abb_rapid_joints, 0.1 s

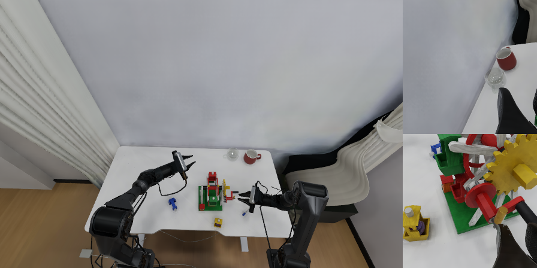R joints -13 124 -36 -85 -60 4, 300 -176 148, 29 82 -50, 95 -32 4, 19. L joints -6 94 -51 70 -48 -19, 396 96 377, 57 -79 -23, -78 -43 -45, 24. Camera -63 62 1103, 66 -1 -75, 1 -100 2
T_ROB_R: MoveAbsJ [-13.1,124.2,-35.6,-84.8,-60.4,3.7], vmax, fine, tool0;
T_ROB_R: g_MoveTo 19.3;
T_ROB_L: MoveAbsJ [-6.1,93.9,-50.5,70.1,-47.8,-19.4], vmax, fine, tool0;
T_ROB_L: g_MoveTo 24.3;

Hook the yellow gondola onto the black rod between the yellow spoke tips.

T_ROB_R: MoveAbsJ [-15.7,121.3,-35.0,-88.9,-59.5,2.2], vmax, fine, tool0;
T_ROB_R: g_MoveTo 19.0;
T_ROB_L: MoveAbsJ [-12.9,95.5,-48.4,61.0,-44.6,-17.1], vmax, fine, tool0;
T_ROB_L: g_MoveTo 24.6;
